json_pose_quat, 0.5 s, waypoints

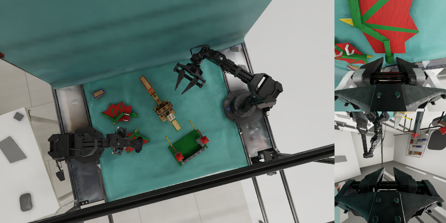R 115 -97 395, -67 73 -15, -73 -68 -5, 28. L -14 293 49, 16 35 -92, -91 42 0, 42. Camera -94 22 1495, 12 -4 -99, -24 -97 1
{"right": {"position": [0.115, -0.097, 0.395], "rotation": [0.276, -0.700, 0.288, 0.592], "gripper": 0.028}, "left": {"position": [-0.014, 0.293, 0.049], "rotation": [0.167, -0.528, 0.826, 0.107], "gripper": 0.042}}

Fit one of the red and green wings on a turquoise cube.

{"right": {"position": [0.115, -0.097, 0.394]}, "left": {"position": [-0.011, 0.298, 0.035], "rotation": [0.166, -0.530, 0.825, 0.107], "gripper": 0.041}}
